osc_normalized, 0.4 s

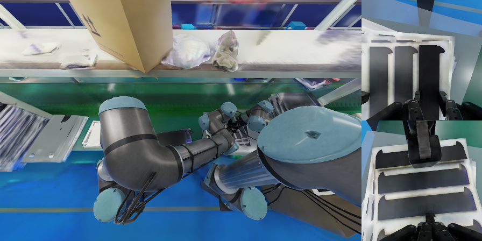R 424 -366 25, -4 34 -94, 100 9 -1, 0. L 401 -244 36, 0 0 -100, -18 98 0, 35. Camera 107 7 767, 47 -1 -88, -1 -100 1

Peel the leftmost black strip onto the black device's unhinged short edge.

[0.000, 0.000, 0.000, 0.000, 0.000, 0.000, 1.00, -0.005, 0.000, 0.009, 0.000, 0.000, 0.000, 1.00]
